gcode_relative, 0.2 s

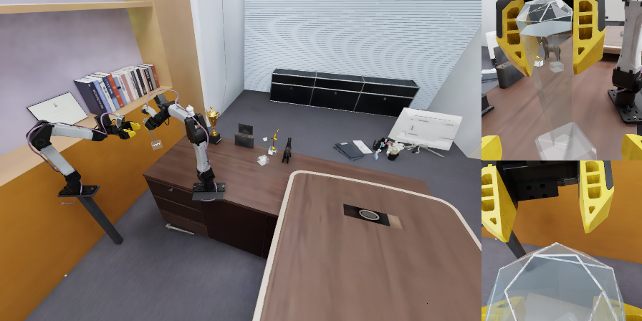R 240 -38 311, 5 83 -55, 99 -11 -7, 38. L 234 43 288, -3 -100 0, -100 3 0, 67. Camera -829 -583 908, 77 -1 -64, -2 -100 -1

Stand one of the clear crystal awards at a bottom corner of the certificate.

T1 G91 G1 X-1.9 Y2.9 Z17.2 A2.5 B-1.7 C1.1 S31.6
T2 G91 G1 X0.0 Y0.0 Z0.0 A0.0 B0.0 C0.0 S67.9
